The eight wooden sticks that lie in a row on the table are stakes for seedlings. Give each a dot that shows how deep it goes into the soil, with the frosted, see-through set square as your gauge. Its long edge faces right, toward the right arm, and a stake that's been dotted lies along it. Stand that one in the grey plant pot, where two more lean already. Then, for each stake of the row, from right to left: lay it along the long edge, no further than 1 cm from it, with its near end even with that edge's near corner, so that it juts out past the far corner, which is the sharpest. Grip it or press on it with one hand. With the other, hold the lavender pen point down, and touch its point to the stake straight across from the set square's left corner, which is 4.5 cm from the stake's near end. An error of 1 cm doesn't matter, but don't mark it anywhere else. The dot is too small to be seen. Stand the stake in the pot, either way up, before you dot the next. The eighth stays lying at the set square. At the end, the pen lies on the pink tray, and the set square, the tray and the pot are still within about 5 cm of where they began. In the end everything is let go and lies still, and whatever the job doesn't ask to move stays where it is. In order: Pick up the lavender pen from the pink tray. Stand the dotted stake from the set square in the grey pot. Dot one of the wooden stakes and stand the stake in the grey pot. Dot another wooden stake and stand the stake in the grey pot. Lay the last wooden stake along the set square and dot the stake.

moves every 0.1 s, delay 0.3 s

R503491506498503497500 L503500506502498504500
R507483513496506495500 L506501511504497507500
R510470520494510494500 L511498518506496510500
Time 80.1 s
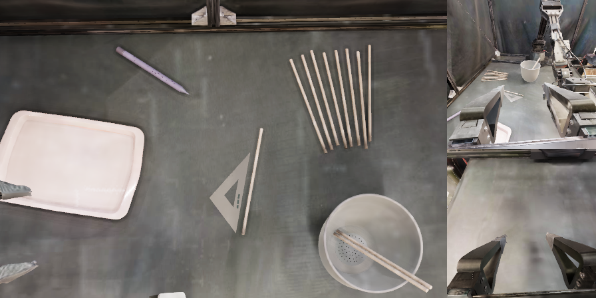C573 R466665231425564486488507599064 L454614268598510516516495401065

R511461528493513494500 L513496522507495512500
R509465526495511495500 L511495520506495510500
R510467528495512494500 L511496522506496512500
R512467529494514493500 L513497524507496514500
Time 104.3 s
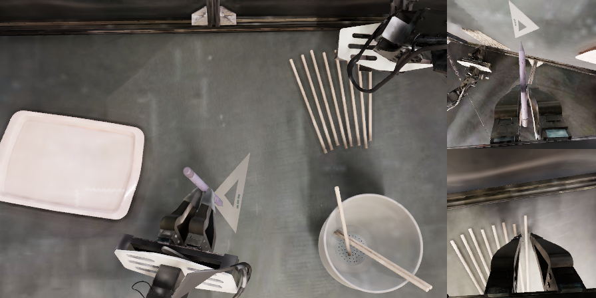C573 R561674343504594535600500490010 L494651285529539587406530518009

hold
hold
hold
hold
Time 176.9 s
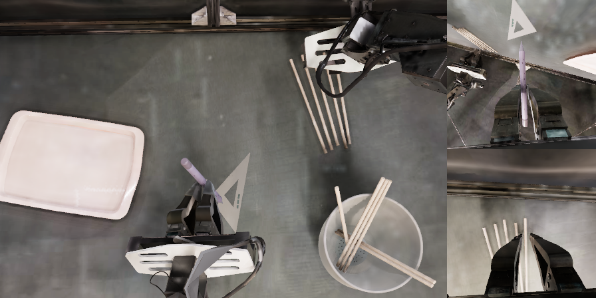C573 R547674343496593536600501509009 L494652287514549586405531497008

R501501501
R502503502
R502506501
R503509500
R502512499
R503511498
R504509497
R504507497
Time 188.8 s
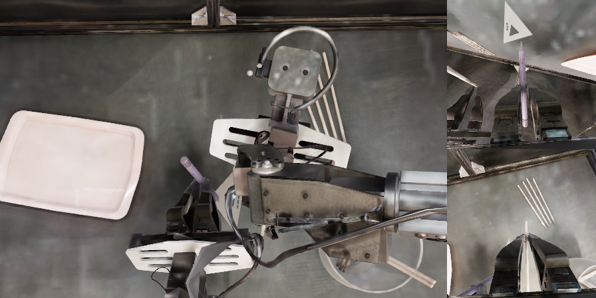C573 R521645304516580558597497477003 L493655288512550586404528497008

R517456488516502499497 L502495498
R518459488515502498497 L501498499
R523464485515502497497
R527466484515502497497
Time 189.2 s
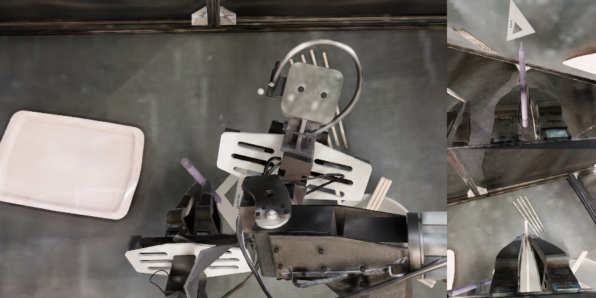C573 R524633300520568571597498474003 L493653287513550586405530498008

R529466482516502497497
R532469480516502496497
R533471479516502496497
R532474480515502496497
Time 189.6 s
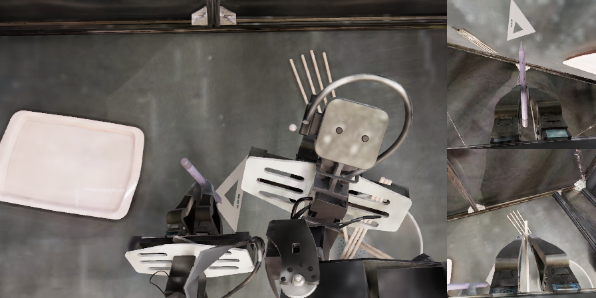C573 R531624295524555580596498472003 L493652287513549586405530498008

R531486478517502495497
R531498475519502494497
R522501481514502496497
R511513486511501495497
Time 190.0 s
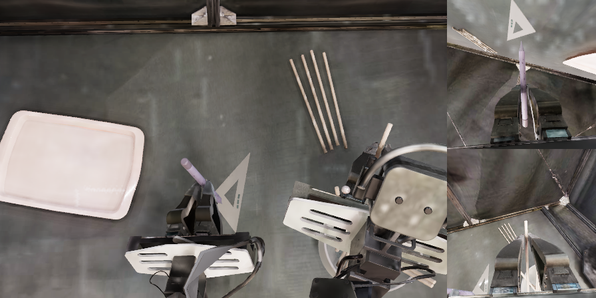C573 R542615287529537588595499470003 L493652287514549586405530498008

R506526490511501495497
R505532490511501495497
R504523492508500496497
R503518494506501497497
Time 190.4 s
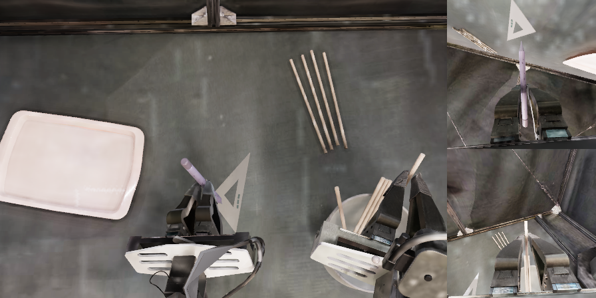C573 R548618281532521593595501468003 L493652287513549586405530498008

R502517495505501497497
R502516496504501497497
R501514497504500497497
R501511497503500498497
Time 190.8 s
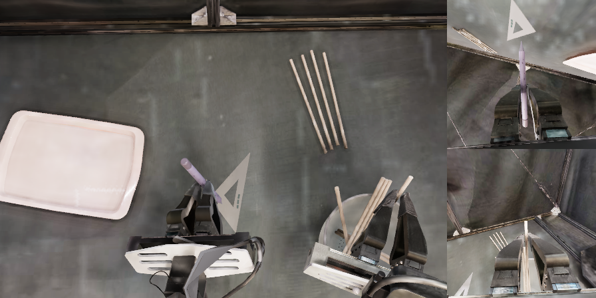C573 R549628278533511594594501467003 L493652287513549586405530498008

R502508498503500498497
R502506498
R502507497
R502506498502501499497
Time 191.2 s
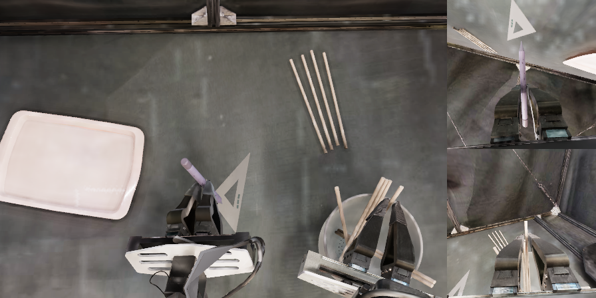C573 R548633277533507594594500467003 L493652287514549586405530498008

R502506498503500499497
R501503499
hold
R502498499
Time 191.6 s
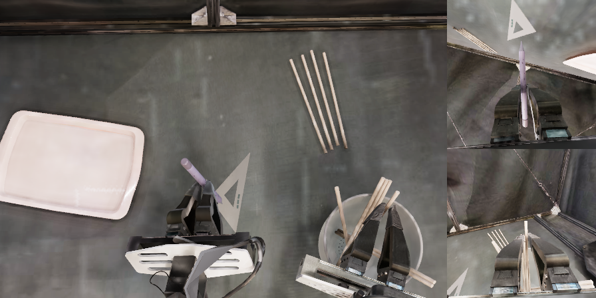C573 R548636276533505594594500467003 L494652287514549586405530498008

R502497499
R502497499
R502497500
R501498500
R501498500
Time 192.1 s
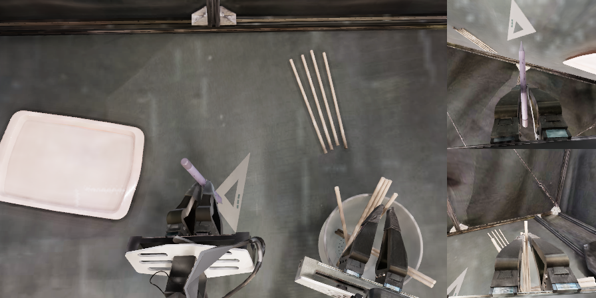C573 R548637276533504594595500467003 L494652287514549586405530498008

hold
hold
hold
hold
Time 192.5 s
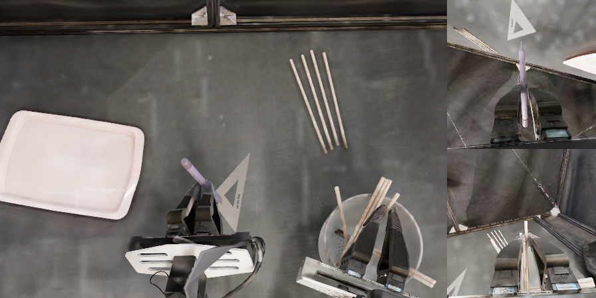C573 R549637276533503594594500467003 L494652287514549586405530498008

R500499500499500500514
R500499500499501500507
hold
hold
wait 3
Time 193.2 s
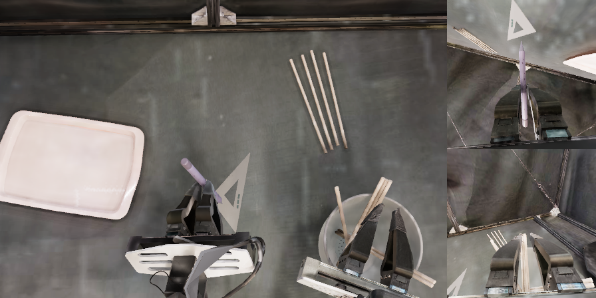C573 R549636276533503594594500467010 L494652287514549586405530498008

R499496505496497501500
R498492512492495502500
R498487520487492503500
R499485525485490504500
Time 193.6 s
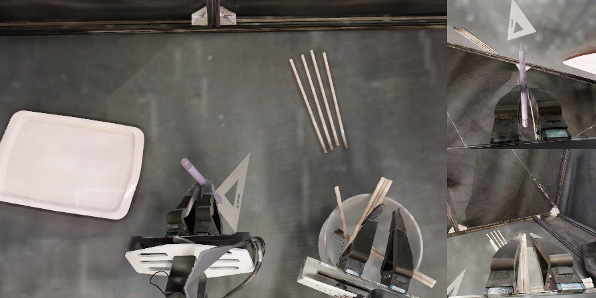C573 R549636276533504594594499467010 L494652287514549586405530498008

R500486529483490504500
R499489531482490504500
R499495533482490503500
R499500534482491503500
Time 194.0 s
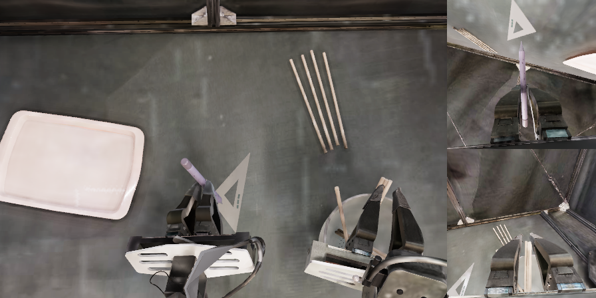C573 R548631282522521595597498477010 L494652287514549586405530498008

R499508536481491503500
R499514538481492502500
R499521538482493501500
R499526536482494500500
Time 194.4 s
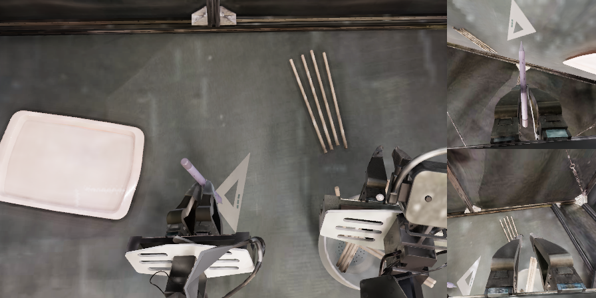C573 R547629293510544589599499490010 L494652287514549586405530498008

R499523527486496500500
R499523527486497500500
R498525530485496500500
R498522528487497500500
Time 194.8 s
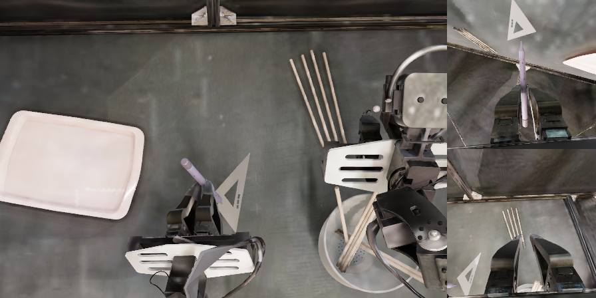C573 R546634304502561579600498499010 L494652287514549586405530498008

R497523529486497501500
R495524531485496501500
R495520528487497502500
R496523529487498502500
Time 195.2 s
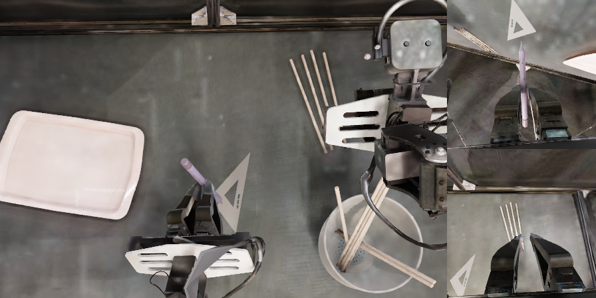C573 R547642314499575566600497504010 L494652287514549586405530498008

R493527530487497501500
R494529531487498501500
R495531531489499502500
R494533528491499502500
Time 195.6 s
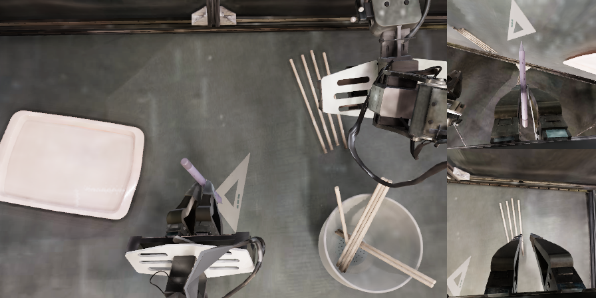C573 R547649323496585552599498511010 L494652287514549586405530498008

R494533526493500502500
R495524520495500502500
R494520517497501502500
R494519514
